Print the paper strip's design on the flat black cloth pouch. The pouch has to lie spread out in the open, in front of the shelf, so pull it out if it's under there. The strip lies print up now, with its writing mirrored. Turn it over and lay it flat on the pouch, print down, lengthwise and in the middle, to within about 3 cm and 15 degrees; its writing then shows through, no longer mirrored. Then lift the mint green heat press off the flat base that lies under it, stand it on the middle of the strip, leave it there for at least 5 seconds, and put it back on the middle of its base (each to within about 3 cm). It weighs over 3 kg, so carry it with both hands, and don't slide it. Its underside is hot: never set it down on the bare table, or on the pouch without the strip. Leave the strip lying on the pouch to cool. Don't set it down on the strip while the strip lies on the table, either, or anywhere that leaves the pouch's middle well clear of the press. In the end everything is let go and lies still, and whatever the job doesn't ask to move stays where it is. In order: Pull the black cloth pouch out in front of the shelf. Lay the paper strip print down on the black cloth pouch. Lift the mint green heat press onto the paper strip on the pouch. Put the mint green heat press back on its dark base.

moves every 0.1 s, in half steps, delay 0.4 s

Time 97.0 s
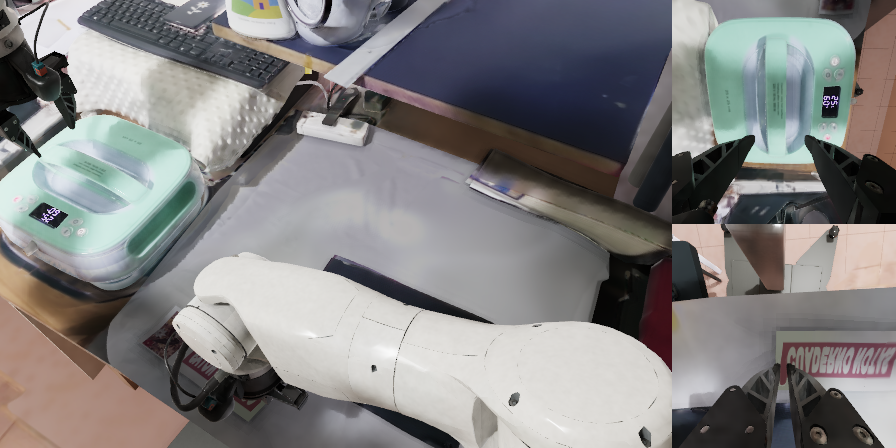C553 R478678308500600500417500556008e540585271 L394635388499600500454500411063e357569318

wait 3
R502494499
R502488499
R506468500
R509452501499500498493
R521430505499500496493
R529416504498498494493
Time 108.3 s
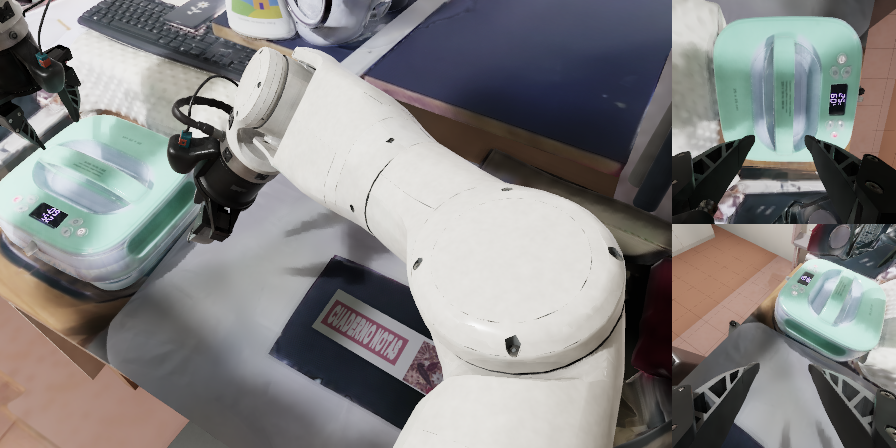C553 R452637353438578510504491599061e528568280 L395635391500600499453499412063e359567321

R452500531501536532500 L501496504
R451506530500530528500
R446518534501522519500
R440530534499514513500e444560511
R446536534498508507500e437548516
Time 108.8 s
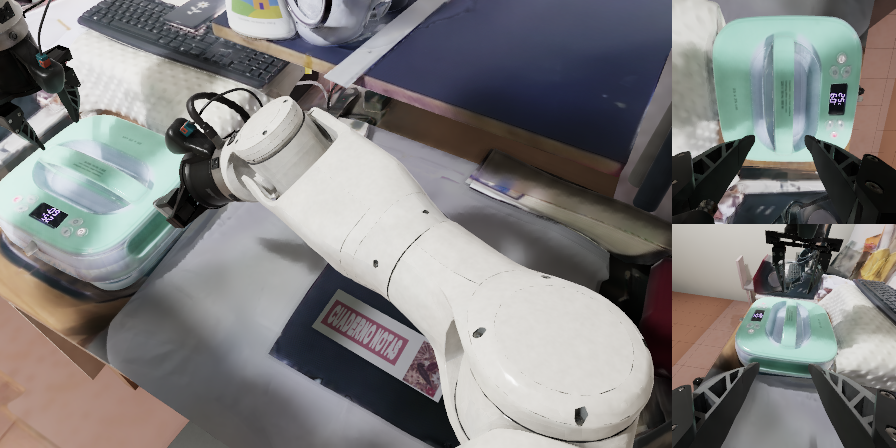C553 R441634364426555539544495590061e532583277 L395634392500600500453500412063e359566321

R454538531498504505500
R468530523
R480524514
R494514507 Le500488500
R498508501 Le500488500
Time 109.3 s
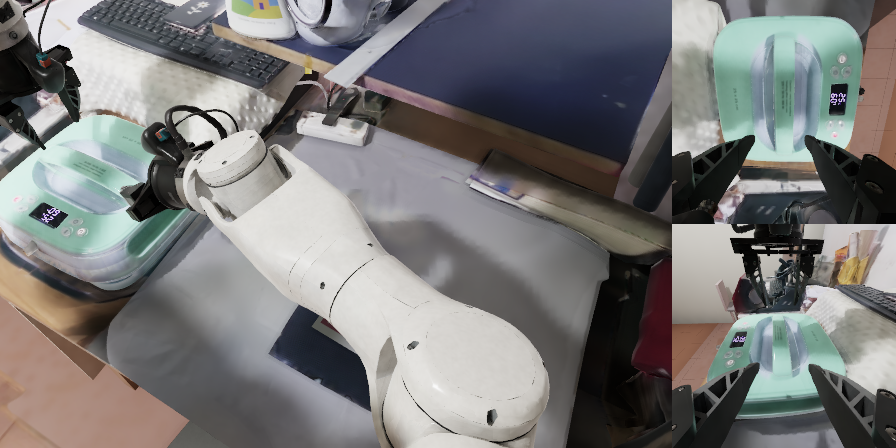C553 R428639373426546548554500584061e522595279 L395634392500600500453500412063e359566321

R501506497
R501506497
R499506496
R499506498
hold
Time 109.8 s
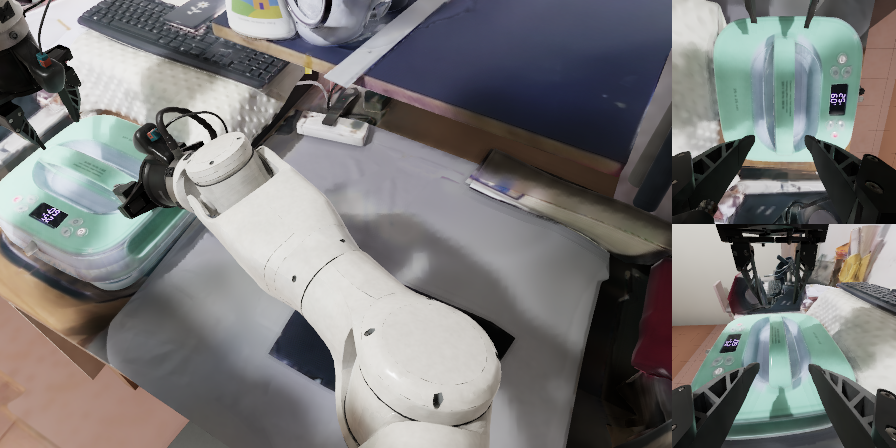C553 R425641375426547548555500584061e517596281 L395634392500600500453500412063e359565321

hold
hold
R496504501 L502510499
R493506505 L502518499
R485512510 L499536496
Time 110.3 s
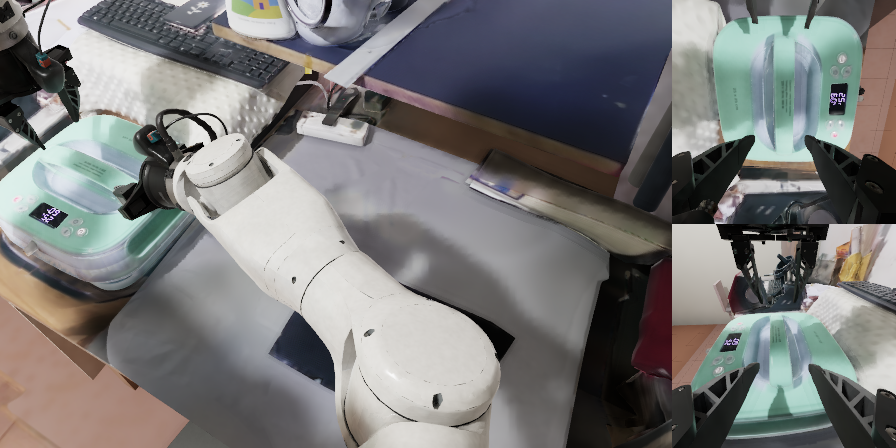C553 R425642375426547548554500584061e516596281 L395634392500600500453500412063e359565321

R480516514 L499550498
R480520514 L499558496
R480522516 L499558496
R484524513 L497548497
R487524510 L497538497
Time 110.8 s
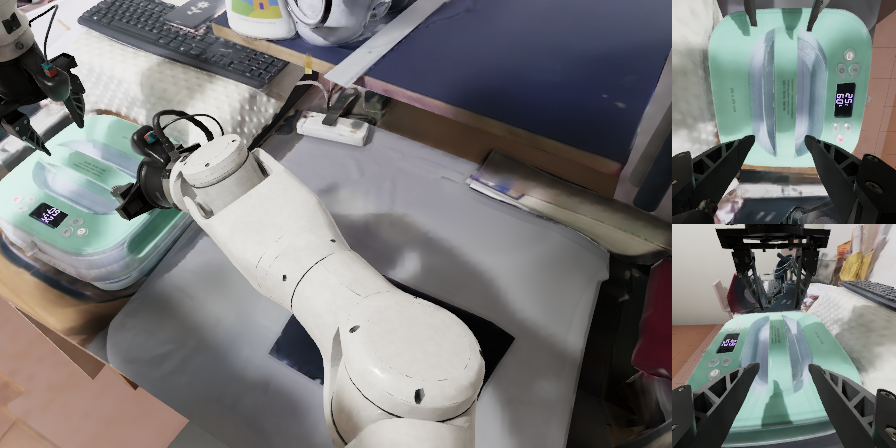C553 R422644376426547548554500584061e512597282 L395641392501600500453501412063e360565321

R490522508 L500524500
R492518507 L499518498
R495512504 L497508499
R497508503 L497504499
R496504501500500500460 L498500501500500500460e503490501
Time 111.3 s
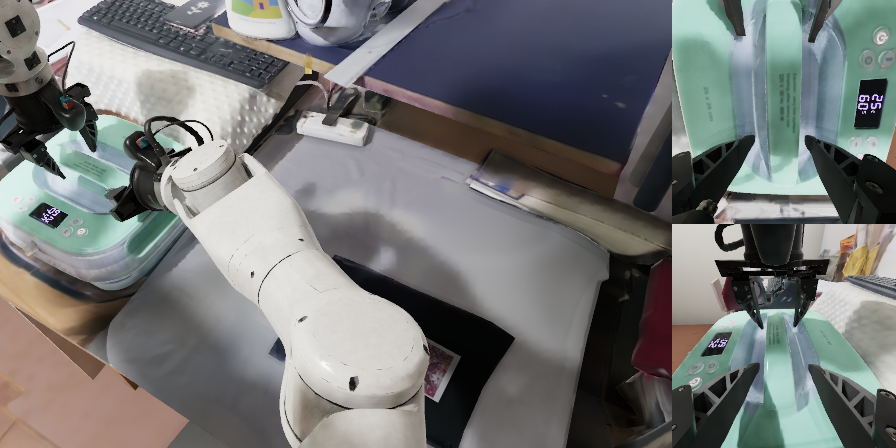C553 R418650379426547548554500584061e504598283 L395652392500600500453500412063e361566323

R498502501500500500460 L499500498500500500460
R500500500500500500460 L498498501501500502460
R504500505501502497466 L501498504502500499468
R504500505501502497466 L503498503502500499468
R504500505502502499466 L503498503502500499468
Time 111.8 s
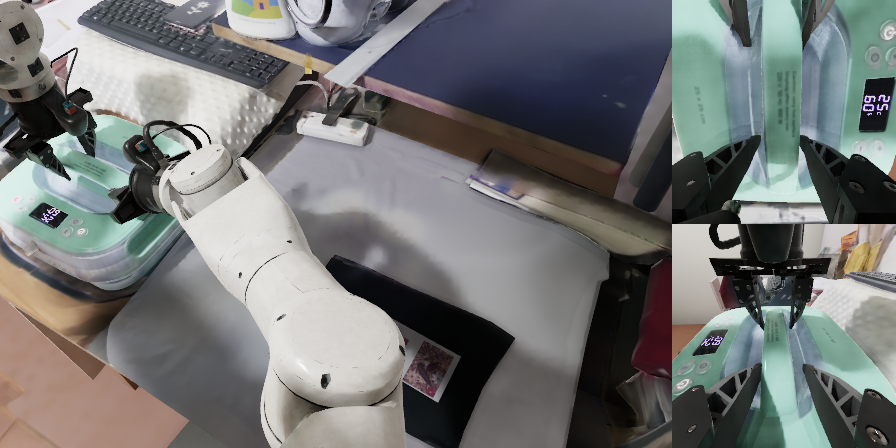C553 R416651380425547547554501584035e501598283 L395653391500600499453499412034e362565323

R504500505 L503498503
R503500503 L503498503
R503500503 L503498503
R504500505 L503498503
R503500503 L503498503
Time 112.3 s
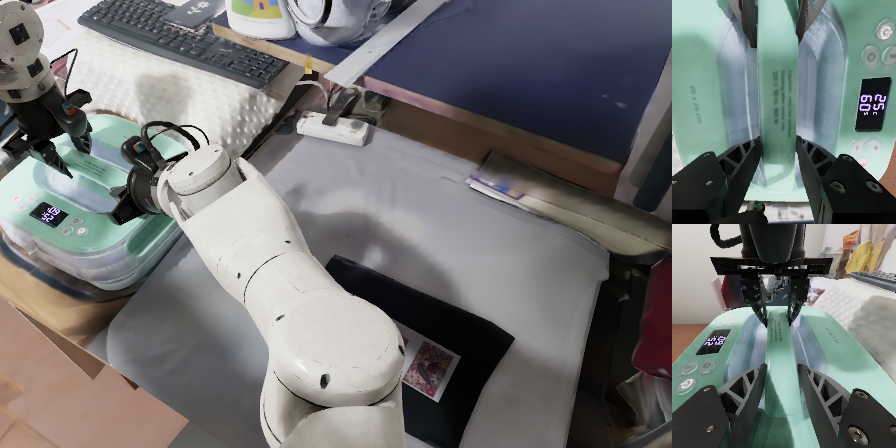C553 R416651380425547548554500584035e500598283 L395653391500600499453499412034e362565323

R503500503 L503498503
R503500503 L503498503
R503500503 L503498503
R503498503 L503498503
R504498505 L503498503
R504494505 L503496503
R504492505 L504494505
R507488506 L504492505
R507484506 L505488507
R505474509 L504482509
R504464511 L502474512
R506460510 L504470509
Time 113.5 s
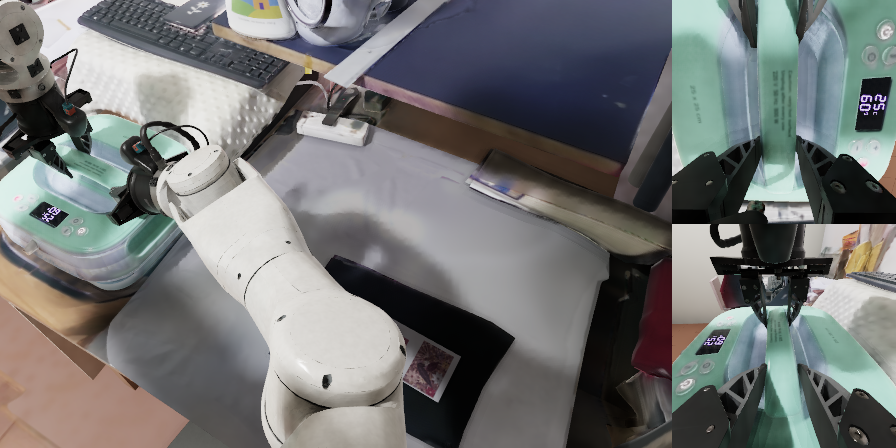C553 R417651380426547548554500584035e501598283 L395653391500600500453500412034e362565323

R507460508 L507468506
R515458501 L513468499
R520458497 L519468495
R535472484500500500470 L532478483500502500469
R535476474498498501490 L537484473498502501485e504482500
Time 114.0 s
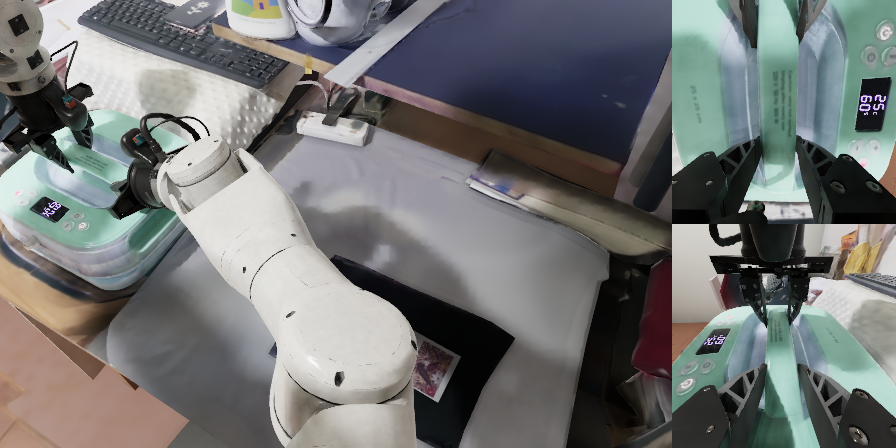C553 R418648380427548548554500584035e505597283 L397650392500600499452499412034e362564323

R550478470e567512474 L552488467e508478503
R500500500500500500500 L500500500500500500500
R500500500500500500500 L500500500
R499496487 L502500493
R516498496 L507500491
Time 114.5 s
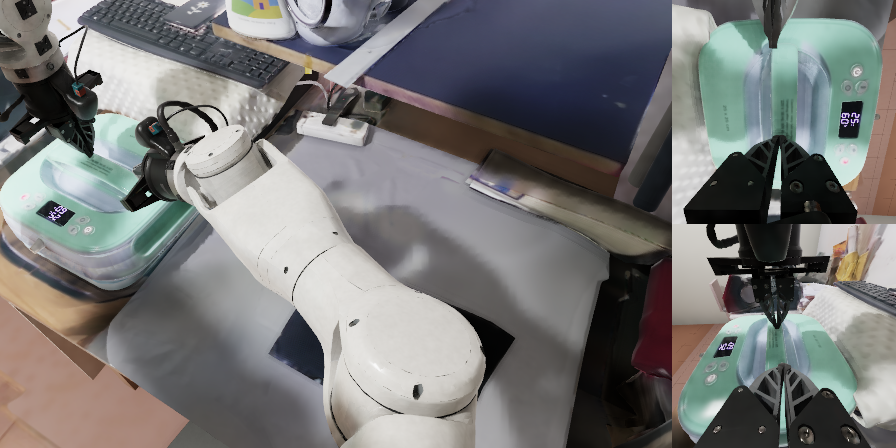C553 R429641377427548549555499583000e515596281 L406643389501600501452502412000e362561323

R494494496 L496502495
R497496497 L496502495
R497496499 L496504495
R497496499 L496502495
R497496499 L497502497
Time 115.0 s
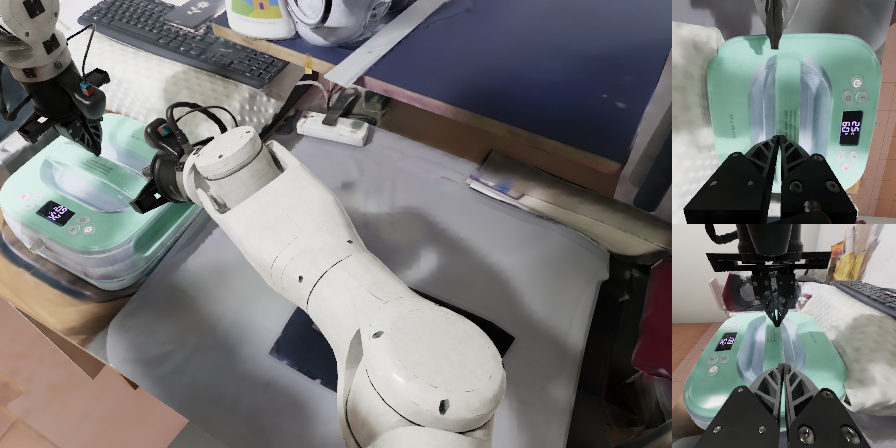C553 R429641377428548549556499583000e517597280 L407642389502600502452502412000e363560323

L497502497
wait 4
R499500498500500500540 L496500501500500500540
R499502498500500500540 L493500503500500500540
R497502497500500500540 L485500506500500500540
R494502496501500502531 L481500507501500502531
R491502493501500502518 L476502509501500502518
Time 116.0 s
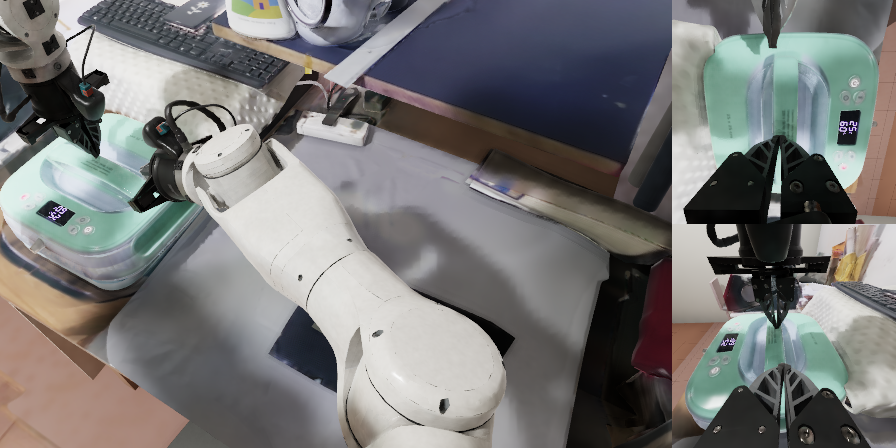C553 R429641377427548549555499583011e517597280 L406643389501600501452501412011e362560323

R493504492499500503507 L472502511498500501507
R493504492 L469502510
R493504494 L473504508
R488506496 L478512509e505488502
R485508499501498502500 L481520507498500501500e509486507
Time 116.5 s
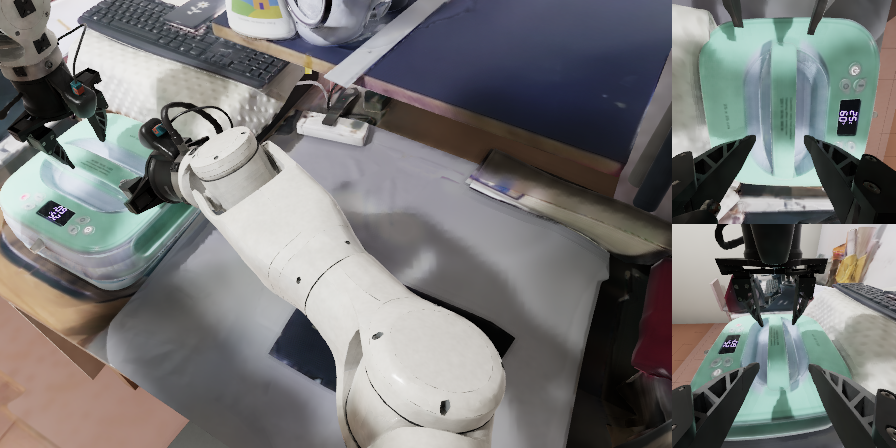C553 R427640376427547549555499583062e517597280 L401643391500600501452501412062e362561323

R478516504 L488526507
R478522511 L494536502
R476526511 L500532500
R479528512 L500528500
R483528511 L501520502
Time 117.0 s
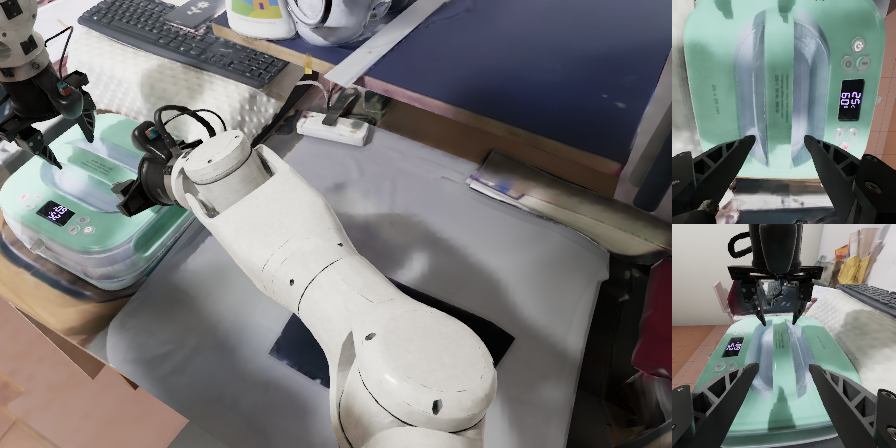C553 R424642376426546549555500584062e514598280 L396647392500600500452499412062e363560323

R486526508 L500514500
R491524505 L500506500
R491524505
R493518503
R496512501
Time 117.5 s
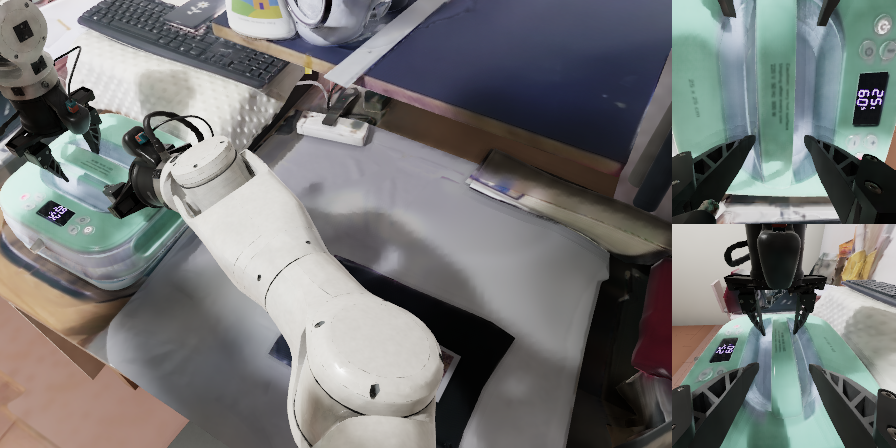C553 R418647379426546548554500584062e506599282 L396653392499600499452499412062e364560325

R500508500500500500460 L501500502500500500460
R499506498500500500460 L501500502500500500460
R499504496499500498460 L502500499500500500460
R499504496497500499467 L499500498500500500468
R499504496498498501466 L499500498500500500468
